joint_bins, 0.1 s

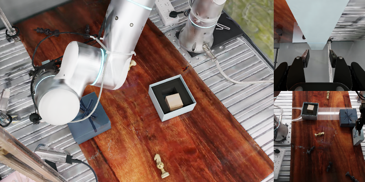R joints 13 -44 11 92 -55 11 -38, 677 -80 168, 1 -78 -63, 100 0 2, 46. Camera 637 550 1007, -23 -39 -89, -88 47 2

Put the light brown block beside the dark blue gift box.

120 145 135 147 126 145 115 122
